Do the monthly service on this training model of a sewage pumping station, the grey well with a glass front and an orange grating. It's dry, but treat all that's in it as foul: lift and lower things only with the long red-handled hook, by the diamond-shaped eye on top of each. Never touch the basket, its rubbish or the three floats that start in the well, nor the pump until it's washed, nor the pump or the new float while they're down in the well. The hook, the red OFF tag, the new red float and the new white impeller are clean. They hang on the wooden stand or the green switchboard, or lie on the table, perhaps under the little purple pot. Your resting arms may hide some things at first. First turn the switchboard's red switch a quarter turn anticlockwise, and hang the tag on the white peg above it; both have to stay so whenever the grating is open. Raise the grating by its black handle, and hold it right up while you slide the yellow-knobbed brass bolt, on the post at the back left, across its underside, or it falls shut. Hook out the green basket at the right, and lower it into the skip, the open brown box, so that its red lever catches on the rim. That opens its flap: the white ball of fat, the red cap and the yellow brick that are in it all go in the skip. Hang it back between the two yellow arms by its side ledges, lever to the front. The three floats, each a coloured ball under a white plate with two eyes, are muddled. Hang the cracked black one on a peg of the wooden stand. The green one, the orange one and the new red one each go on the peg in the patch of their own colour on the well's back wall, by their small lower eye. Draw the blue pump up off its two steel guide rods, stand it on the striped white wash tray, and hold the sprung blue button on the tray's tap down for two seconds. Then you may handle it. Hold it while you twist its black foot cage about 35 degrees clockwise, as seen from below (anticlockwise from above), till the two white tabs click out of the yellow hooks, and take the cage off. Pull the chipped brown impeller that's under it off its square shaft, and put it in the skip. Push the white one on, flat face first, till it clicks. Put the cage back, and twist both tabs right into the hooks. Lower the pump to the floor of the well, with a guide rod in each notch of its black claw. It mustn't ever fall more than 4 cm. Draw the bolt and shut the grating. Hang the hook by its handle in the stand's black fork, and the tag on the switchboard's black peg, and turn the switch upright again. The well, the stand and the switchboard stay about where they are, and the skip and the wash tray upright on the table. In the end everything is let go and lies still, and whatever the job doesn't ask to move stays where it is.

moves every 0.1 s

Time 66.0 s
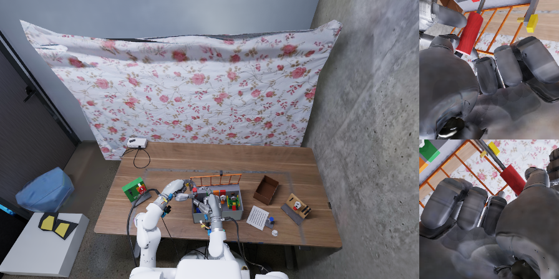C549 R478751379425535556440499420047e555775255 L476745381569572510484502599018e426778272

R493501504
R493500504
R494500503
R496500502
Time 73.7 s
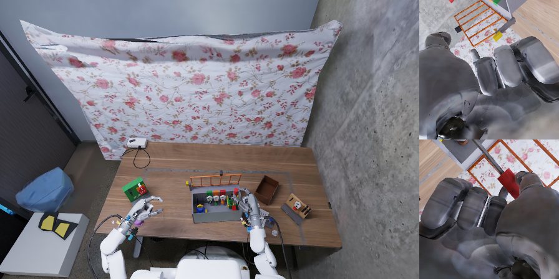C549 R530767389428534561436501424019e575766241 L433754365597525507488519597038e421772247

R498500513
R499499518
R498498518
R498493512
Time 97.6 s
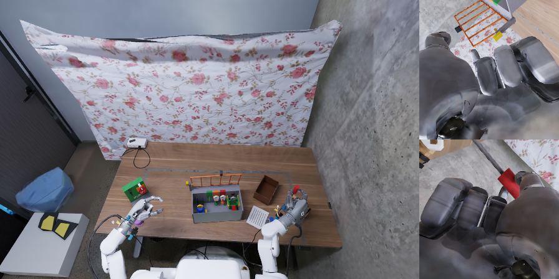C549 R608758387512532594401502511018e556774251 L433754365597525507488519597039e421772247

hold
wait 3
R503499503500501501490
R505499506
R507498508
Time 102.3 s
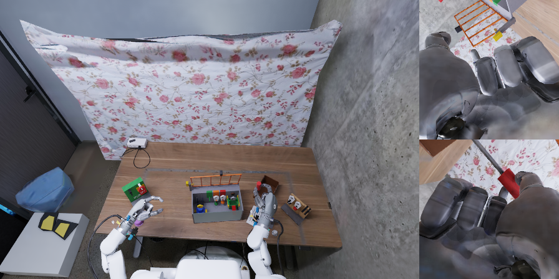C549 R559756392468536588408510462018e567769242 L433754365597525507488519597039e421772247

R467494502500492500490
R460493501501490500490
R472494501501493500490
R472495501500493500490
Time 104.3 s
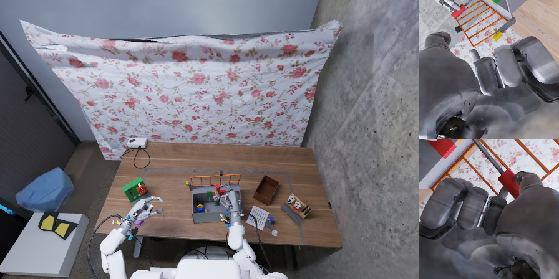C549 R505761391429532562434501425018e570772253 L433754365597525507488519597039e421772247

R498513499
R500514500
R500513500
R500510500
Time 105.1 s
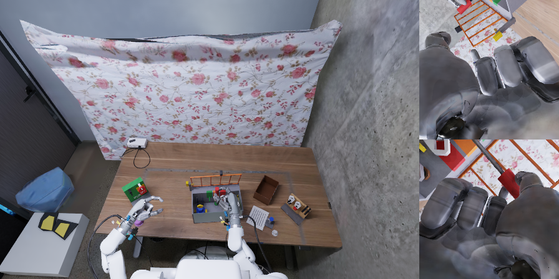C549 R504768391428532561435501424018e570772252 L433754365597525507488519597039e421772247

R500504499
hold
hold
hold
R500501507
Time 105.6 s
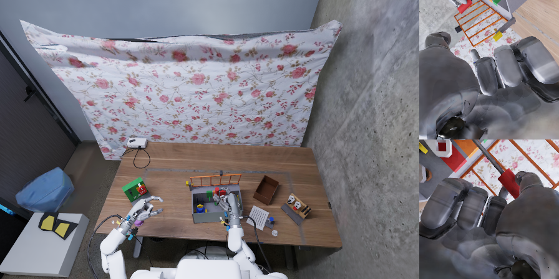C549 R504769391428533561435501424018e570772252 L433754365597525507488519597039e421772247

R499501513
R498499518
R498497519
R499493514
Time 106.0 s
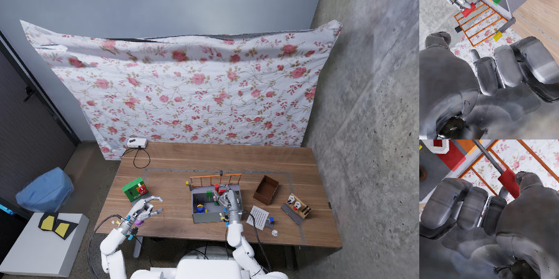C549 R504769397428533561435501424018e569773257 L433754365597525507488519597039e421772247

R499489508
R499486504
R499485502
R500489497
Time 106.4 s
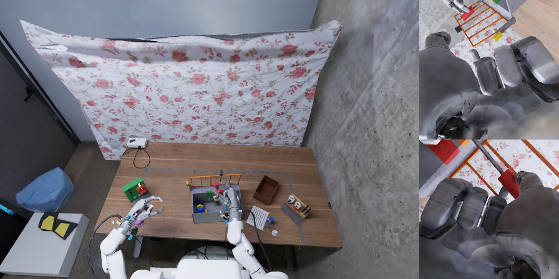C549 R504766398428533561435501424018e569773258 L433754365597525507488519597039e421772247

R500493492
R501496490
R501498489
R501498488
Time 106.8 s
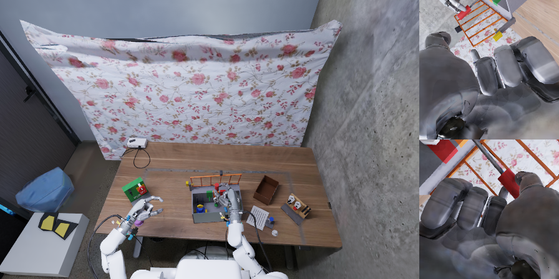C549 R504764395428533561435501424018e569773256 L433754365597525507488519597039e421772247

R502498487
R497498487
R493498488
R486500492
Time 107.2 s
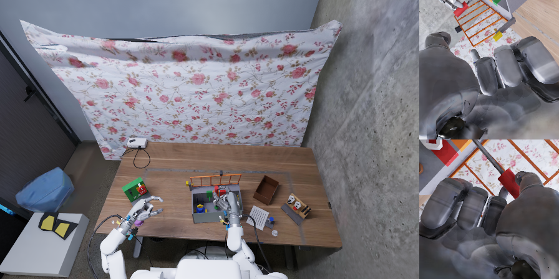C549 R503764390428533562435501424018e569772252 L433754365597525507488519597039e421772247

R484500497
R485499499
R491497501
R493498501
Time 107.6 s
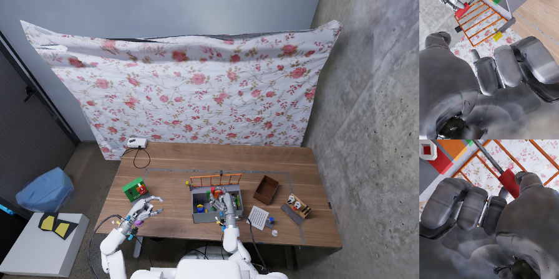C549 R498764389428533561435501424018e567773253 L433754365597525507488519597039e421772247

R493498501
R491498500
R491498500
R491498501
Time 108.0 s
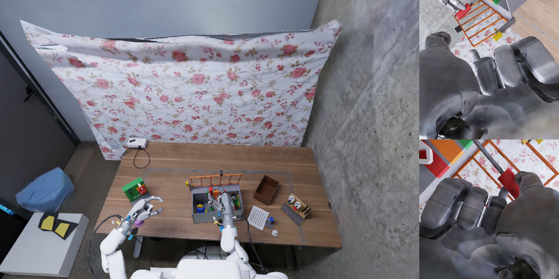C549 R496764389428533561435501424018e566773254 L433754365597525507488519597039e421772247

R493498501
R496497501
R499498501
R499498501
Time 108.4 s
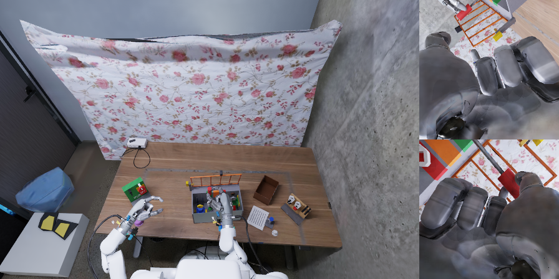C549 R494764389428533561435501424018e565774255 L433754365597525507488519597039e421772247

R499498501
R499497501
R500498501
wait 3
R500500505
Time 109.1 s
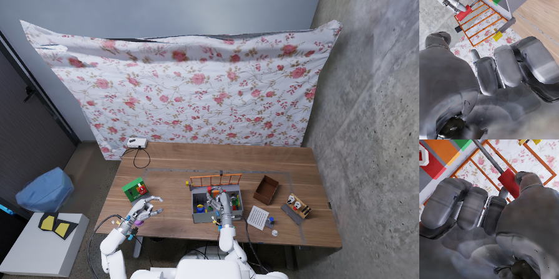C549 R494764390428533561435501424018e564774255 L433754365597525507488519597039e421772247

R499500509499501500490
R499501512
R498501512500501500490
R498503512
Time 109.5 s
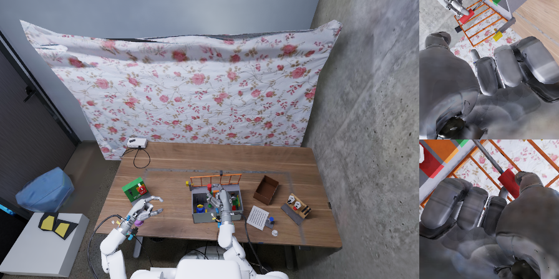C549 R494764394429533562434501425018e562775259 L433754365597525507488519597039e421772247

R498503512
R499501508
R500503506
R500505505
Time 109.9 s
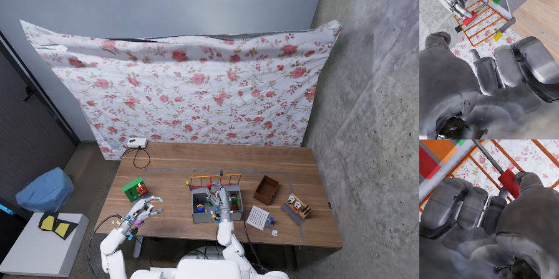C549 R493765397429533562434501425018e561775261 L433754365597525507488519597039e421772247

R501506504
R501506502
R501507501
R501509501
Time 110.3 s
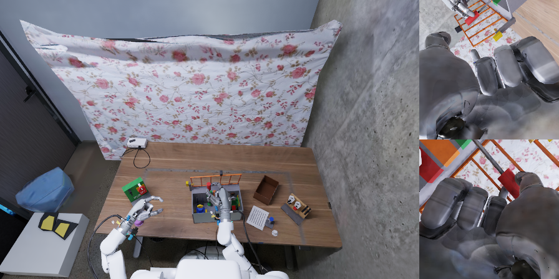C549 R493767398429533562434501425018e561776261 L433754365597525507488519597039e421772247

R501507500
R502504500
R501502500
R501502500
R501502499
R501502499
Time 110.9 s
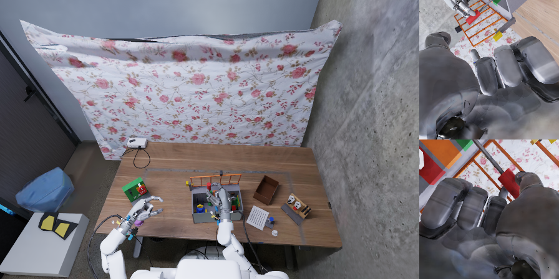C549 R493768398429533562434501425018e562775261 L433754365597525507488519597039e421772247

R501502500
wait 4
R501500493
R502501487499499499490
R503501481
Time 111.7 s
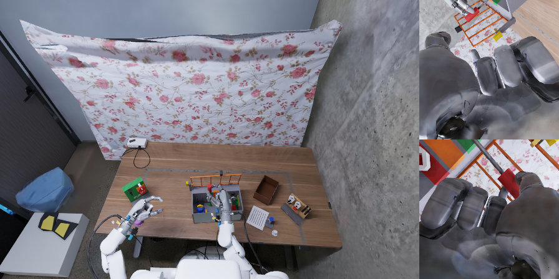C549 R494769395429534562434501424018e563775259 L433754365597525507488519597039e421772247

R503500479
R515500487
R526500495
R532500501
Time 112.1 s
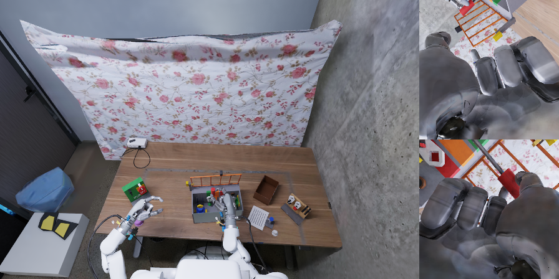C549 R499769390429534561435500424018e567773253 L433754365597525507488519597039e421772247

R528500502
R523500502
R513500501
R510499501
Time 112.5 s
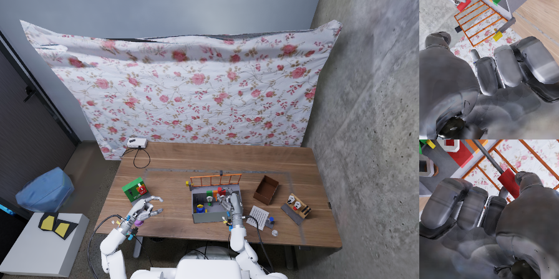C549 R508769391429534562435501424018e572771251 L433754365597525507488519597039e421772247

R509499501
R511499501
R509500501
R508500500
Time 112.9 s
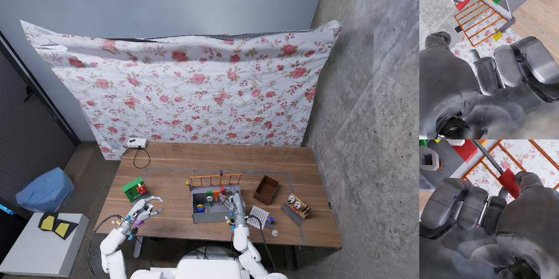C549 R512769391429534562435501424018e574770250 L433754365597525507488519597039e421772247

R507500500
R507500500
R506499500
R503499500
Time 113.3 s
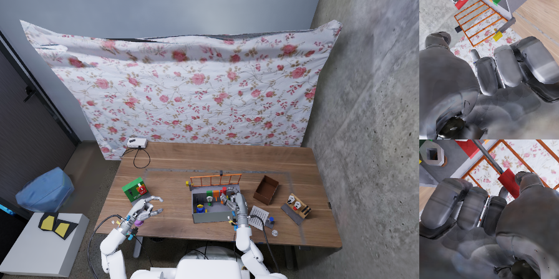C549 R515769391429534562434501424018e575769249 L433754365597525507488519597039e421772247

hold
hold
hold
R498500506501499501490
R497500513
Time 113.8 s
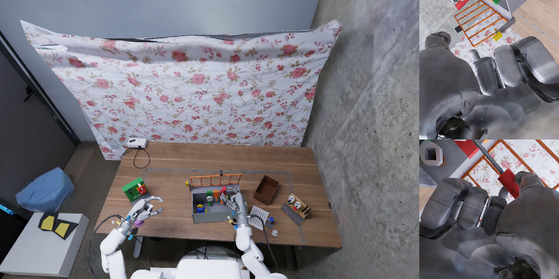C549 R514769392428534561435501424018e575769250 L433754365597525507488519597039e421772247

R498500518
R498497519
R498494513
R498490508
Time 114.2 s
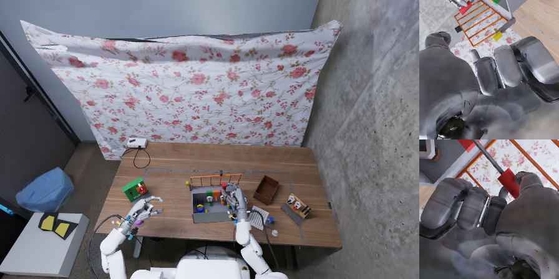C549 R515769398429534561435501424018e574771255 L433754365597525507488519597039e421772247

R498488503
R498486501
R499490496
R500493491
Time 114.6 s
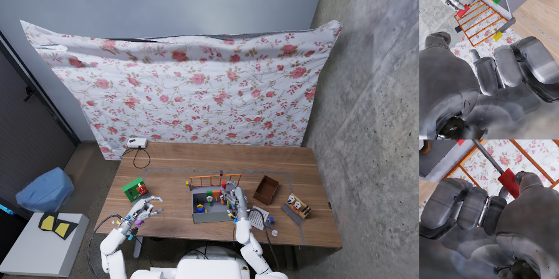C549 R514764397428533561435501424018e574771255 L433754365597525507488519597039e421772247

R501497488
R502499487
R502498485
R501499483
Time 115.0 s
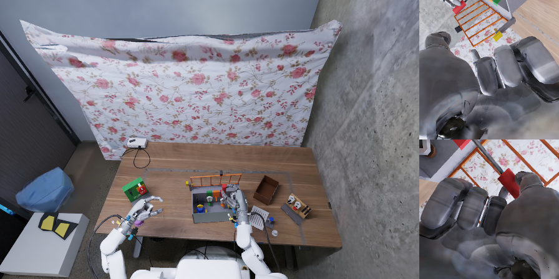C549 R514763392428533561435501424018e575770251 L433754365597525507488519597039e421772247

R492499489
R486500495
R483499498
R489498499
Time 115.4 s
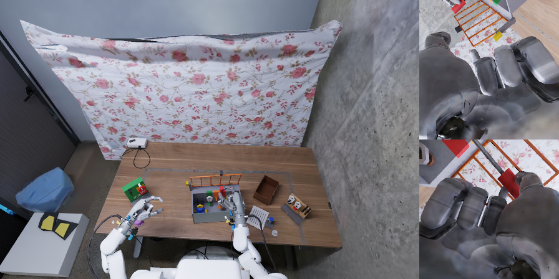C549 R510764390428534561435501424018e574770250 L433754365597525507488519597039e421772247

R491498500
R492499501
R491499501
R491499501
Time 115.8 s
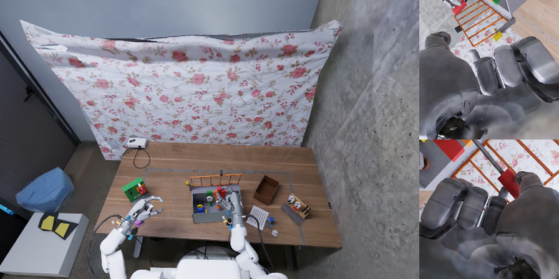C549 R507764390428533561435501424018e572771251 L433754365597525507488519597039e421772247

R491499501
R491498500
R494499500
R497499501
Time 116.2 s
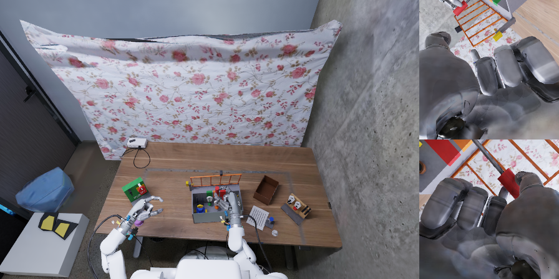C549 R504764390428533561435500424018e571771252 L433754365597525507488519597039e421772247

R499499501
R499498501
hold
hold
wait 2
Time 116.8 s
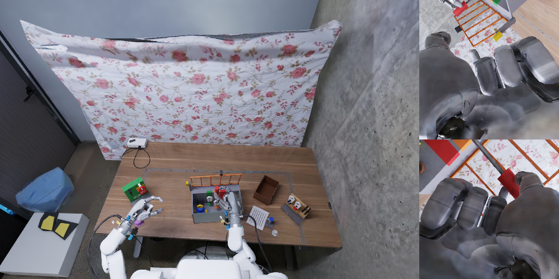C549 R504763390428533561435501424018e571772252 L433754365597525507488519597039e421772247

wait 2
R500501505
R500501510500501500490
R499501512
R498502512
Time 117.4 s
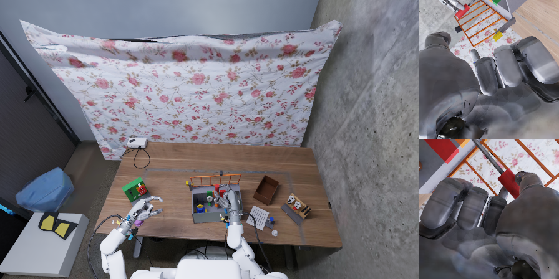C549 R504764393429533562434501425018e569772255 L433754365597525507488519597039e421772247

R498502512
R498503511
R499501507
R499504505
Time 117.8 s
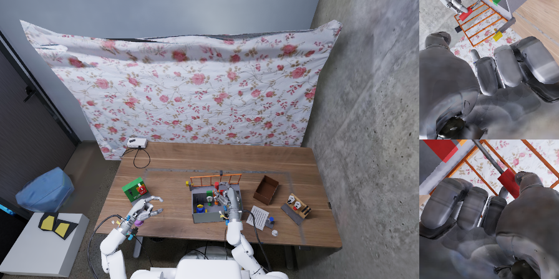C549 R504765397429533562434501425018e568773258 L433754365597525507488519597039e421772247

R499505504
R499506504
R500505502
R500507501
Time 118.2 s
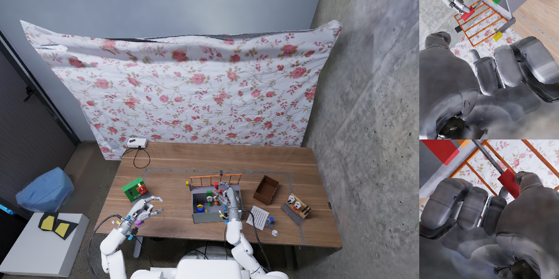C549 R504767398429533562434501424018e568774259 L433754365597525507488519597039e421772247

R500508500
R501507500
R501504499
R501502499
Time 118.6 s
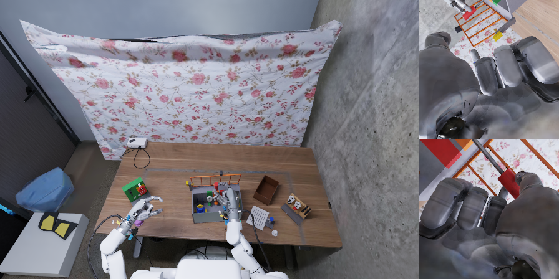C549 R504768398429533562435501424018e568774259 L433754365597525507488519597039e421772247

R501502499
R501502499
R501502499
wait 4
R501500493
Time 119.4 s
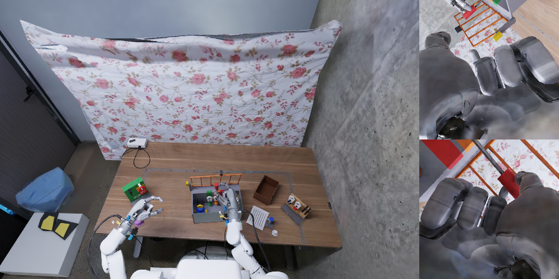C549 R504769398429533562434501424018e568773258 L433754365597525507488519597039e421772247

R502500486499499500490
R502494481
R502487480
R508472482502504499490
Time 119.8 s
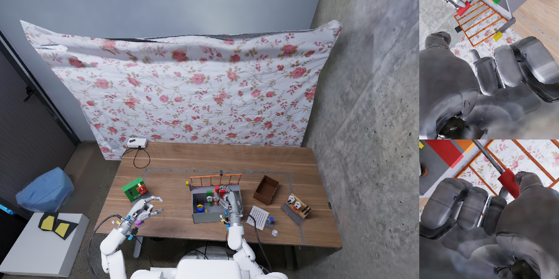C549 R505765391429534562434501425018e570772253 L433754365597525507488519597039e421772247

R515461485504507498490
R522467485505509498490
R527480485504510498490
R530491484503510498490
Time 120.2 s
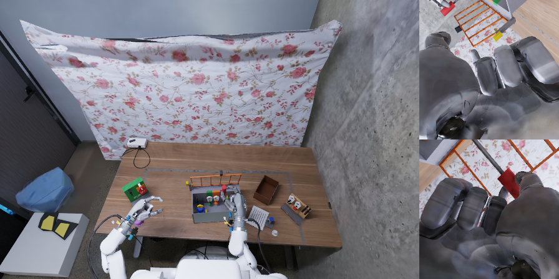C549 R515753385439532573425508434018e571770246 L433754365597525507488519597039e421772247

R520495489502506499490
R522498491502506499490
R530499490502508498490
R536499489502510497490
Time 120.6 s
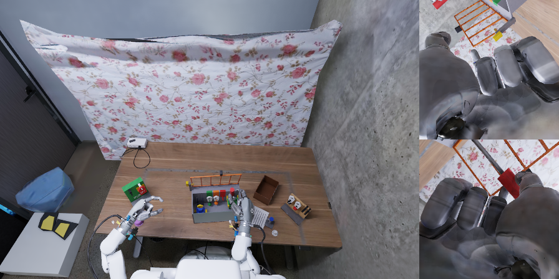C549 R524752382447530579420511441018e572767240 L433754365597525507488519597039e421772247

R524500492501506498490
R524501493501506499490
R531502493501508499490
R537504492500509499490
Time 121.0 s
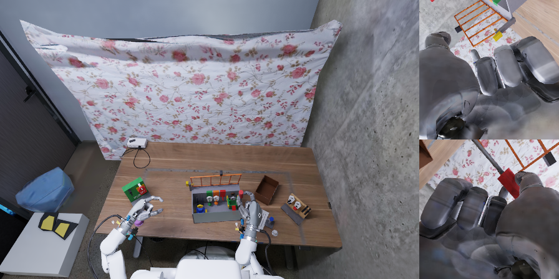C549 R536752378457530585414514451018e572763233 L433754365597525507488519597039e421772247

R524503494500506499490
R525503495500506499490
R531505495501507500490
R538507494500508500490
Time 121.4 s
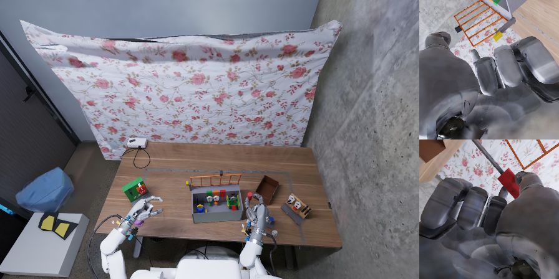C549 R547753375465529589410514459018e572760229 L433754365597525507488519597039e421772247

R526506496499506499490
R527505496500506499490
R532506496500507500490e489496488
R539509496499508500490e485496487
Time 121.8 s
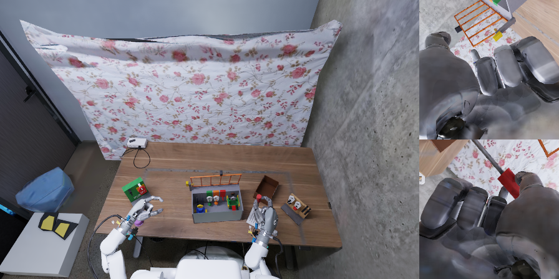C549 R557755374471529591407515466018e571758225 L433754365597525507488519597039e421772247

R526507497499506500490
R526507498499506500490
R531507498500507501490
R539508498499509500490
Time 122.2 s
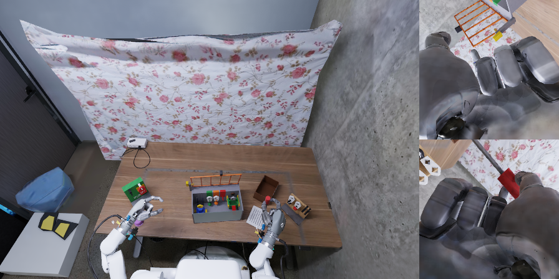C549 R570758372480530593404514476018e567758223 L433754365597525507488519597039e421772247

R527506499499506500490
R526505500499506501490e485503498
R532506500499507502490e482506500
R539507500499509502490
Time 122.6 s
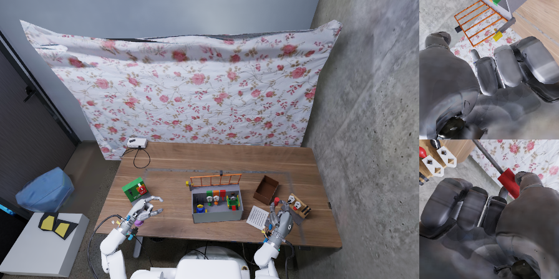C549 R582760371489531594402511484018e563759222 L433754365597525507488519597039e421772247

R526503501500506501490
R526503503500506501490
R532503505499508502490
R538504506499510503490
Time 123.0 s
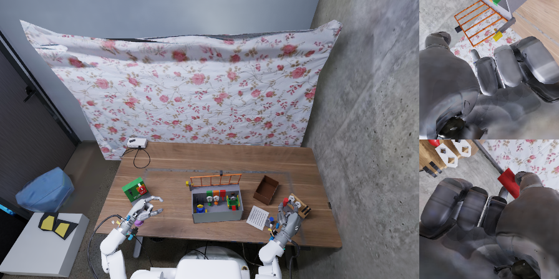C549 R594762372497532595401509494018e560762225 L433754365597525507488519597039e421772247

R525501505500506502490
R525499507500507503490
R528499508499508504490
R528497509500508504490
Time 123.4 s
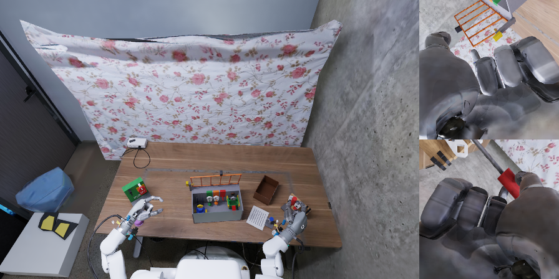C549 R604763374505533594400504504018e558766231 L433754365597525507488519597039e421772247

R523497508500507503490e490513522
R515498506500505502490
R511498507500503502490
R510499508
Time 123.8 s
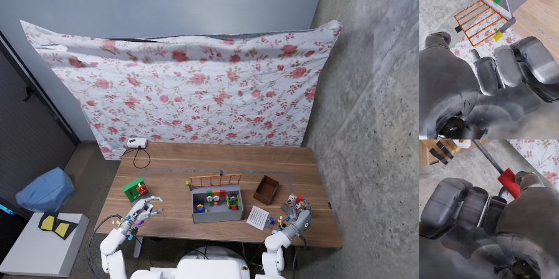C549 R610762376510534594401502510018e556769237 L433754365597525507488519597039e421772247

R510499508
R508499506
R507499505500501500490
R507499505
